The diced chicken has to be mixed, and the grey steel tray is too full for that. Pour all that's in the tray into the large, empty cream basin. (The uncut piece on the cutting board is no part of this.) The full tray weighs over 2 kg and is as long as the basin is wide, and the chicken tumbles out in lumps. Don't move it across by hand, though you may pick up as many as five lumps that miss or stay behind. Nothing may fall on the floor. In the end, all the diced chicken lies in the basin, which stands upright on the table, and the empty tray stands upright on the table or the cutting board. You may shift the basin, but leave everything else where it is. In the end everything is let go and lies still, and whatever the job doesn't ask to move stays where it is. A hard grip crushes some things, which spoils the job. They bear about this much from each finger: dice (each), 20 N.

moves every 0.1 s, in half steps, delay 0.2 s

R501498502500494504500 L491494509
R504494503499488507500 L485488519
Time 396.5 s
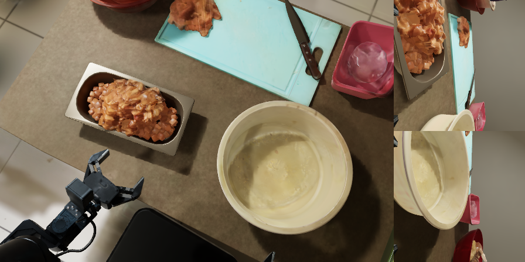C575 R557695228533528590594500466107e505650105 L457696283558530576580501440107e380650175

R508486507500480509500e583494478 L474480529496500502500e455488539
R508484512500474513500e605494477 L471476535e443484552
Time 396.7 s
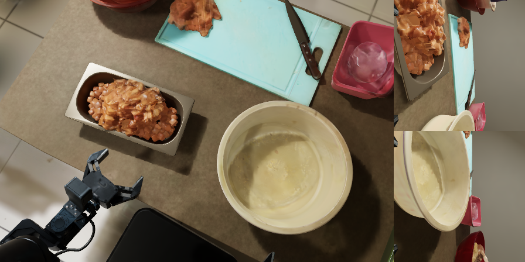C575 R557695229528530591595503469107e508650104 L456696285557530576580500440107e378650177

R503482519496468513500 L471476535495504503500
R500476522494466514500 L466480535492502502500
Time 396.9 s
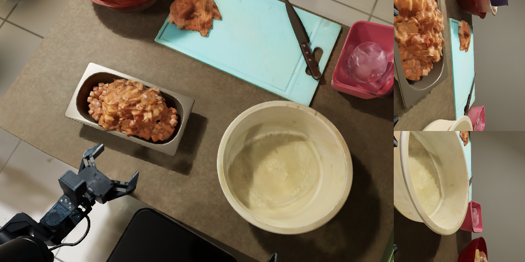C575 R557694230519531593597510478107e516649103 L453693288557531576580499440107e374649180

R493468530491468514500 L464476539495502503500
R489468535489470514500 L464478539495502503500e466486540
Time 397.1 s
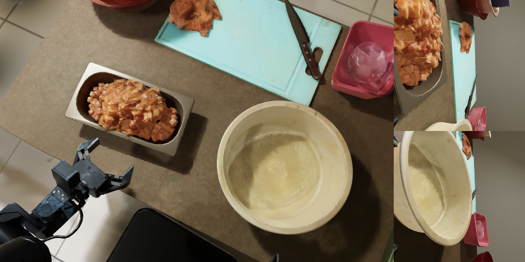C575 R556692232505534594598517489107e525650102 L450692291558535574579497439107e371648183

R476462546487470514493 L465478541492502502493e464486543
R470464551483472511493e633538558 L463484537488504504493
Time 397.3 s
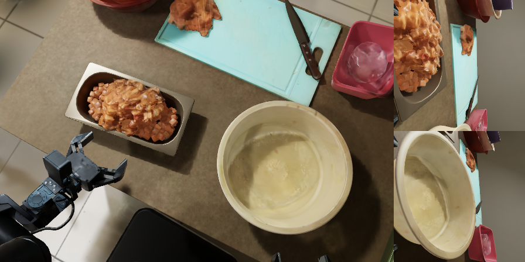C575 R554690234492539592597524498107e534653104 L446690295558537573579495439107e369647186

R464460557484476508489e638536575 L460484541488502504488
R464466557483480506492 L459484543488502504492
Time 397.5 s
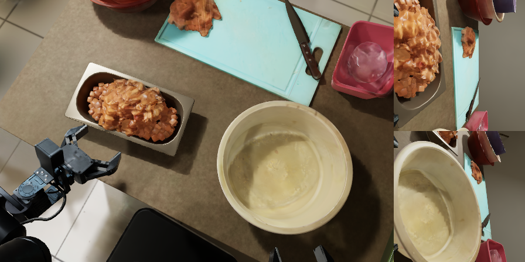C575 R550688239481544588595531505102e546656109 L443689298559541570578492438102e365646190

R462470558482484505488 L461486542488502504488
R462470558483486502491 L459488543488502504491
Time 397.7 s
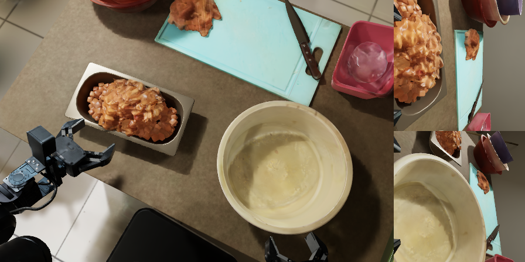C575 R545685243473550582593536509095e559659118 L439688301559545567578489438095e363645194

R459474555483486502486 L458490542486502503486
R457478556482488500490 L457490542484502504490e471478562
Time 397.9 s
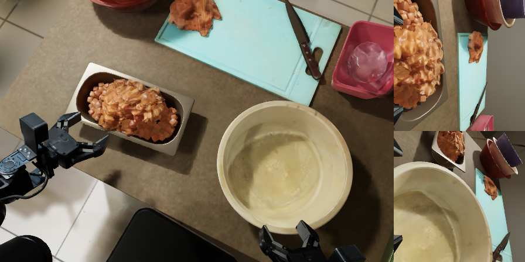C575 R541683248468555577592539510088e571660128 L436687305560549564577487438089e361645199

R457482556482492500485 L459490543482502505485e471476566
R455480557482492500490 L458496542479504504489
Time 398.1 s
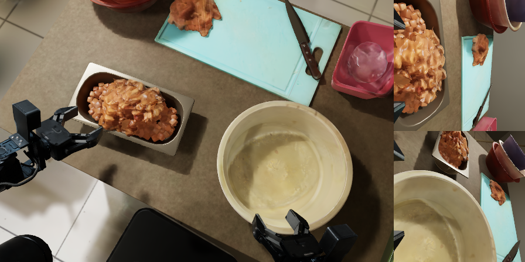C575 R536682253465561571590542510080e580659140 L432687309560553560577483438081e358643205

R452482556482494500485 L458496542479502504484
R449480558485494501490 L459498543479502504489
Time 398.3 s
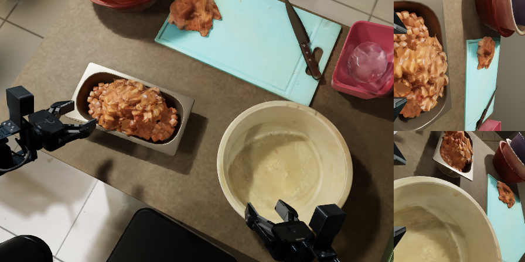C575 R531682257463566565590543508072e585660153 L428687312560559554576479439072e356641212

R446484557483494502486 L461498542479502502486
R446488557483496502491 L461502542477502503491
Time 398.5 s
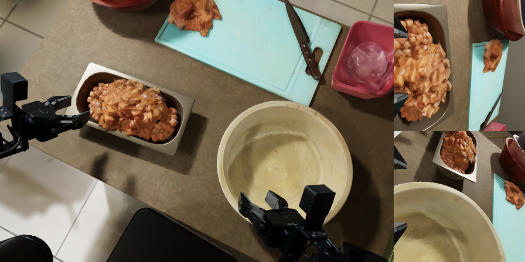C575 R527680262462570560590544506063e587661165 L424687316560564549576475440063e354639219

R443490556483498502488 L463504542475500504488
R442494554481498503493 L464508539472500503492
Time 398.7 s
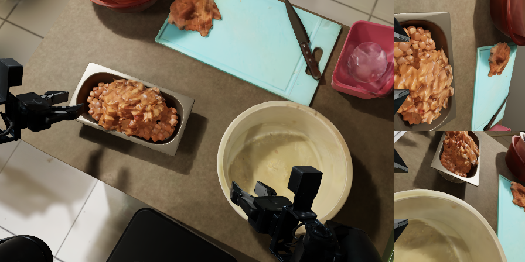C575 R522680267461574555589544503056e585663177 L420687319560568542576470442056e353636226

R444498553481498503493 L468510534472500503493
R446500552482500500500 L472512532473500505500
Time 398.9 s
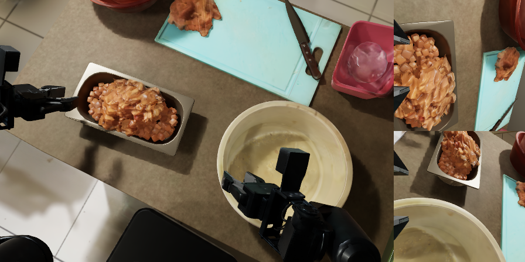C575 R516680272460578549589546500050e583664187 L417688323559573535576465445050e353633234

R446504552482502500500e479472587 L478510527478500505500
R445508551481502503500e481464582 L482510523481500503500
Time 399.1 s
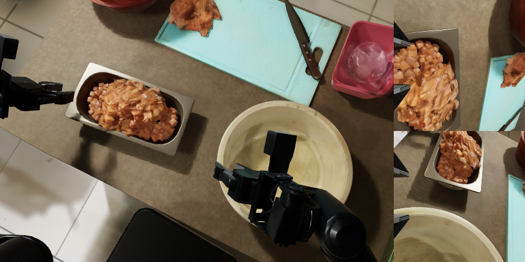C575 R511680277460581543589545496047e580663196 L414690326558577528576461448047e353630241

R454514551482502500500 L488510515485500501500
R452518551482502500500 L491508514489500501500
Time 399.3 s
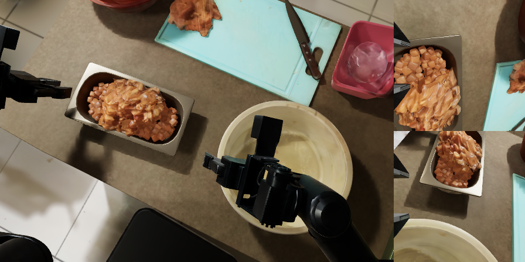C575 R506681282460583538588547492046e578661204 L412691328557579522577459451047e354628247

R451522550483504502500 L495508507489500501500
R453526549486506503500e471470558 L495508507490498503500
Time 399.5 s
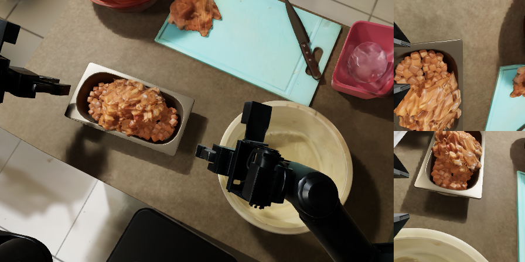C575 R501683287460585533588546488046e574659211 L411692330557580519577457452047e355626251

R462532544487506505500e479468547 L495508507489498501500
R475534542489506501500 L495508507491500500500
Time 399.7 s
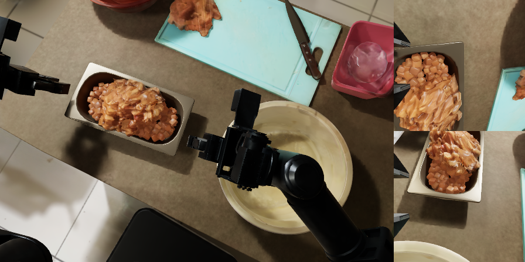C575 R496686292459586529587547483046e571657216 L410692330556581517577456454047e356625253

R482526530492506502500 L495510507492500502500
R484518517 L495512507490500503500
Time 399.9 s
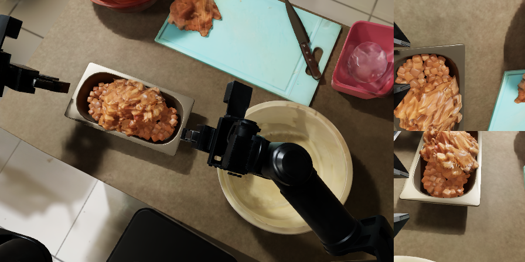C575 R494690296459587527586547480046e568655220 L410693331556582514577454456047e357625256

R491514514498502501500e500482513 L495510507490500503500
R492514511e504480512 L495510507490498503500
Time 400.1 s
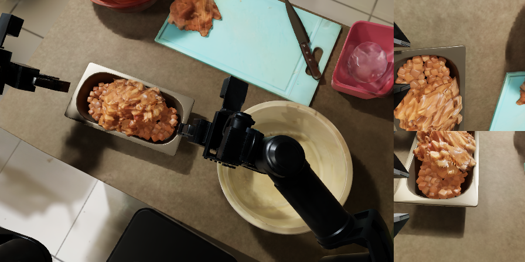C575 R492691298459587526585547478046e567655222 L409694332555582511578454457047e358624258

R501512511497502499500 L494510505490498503500
R501514511 L496510505489500501500
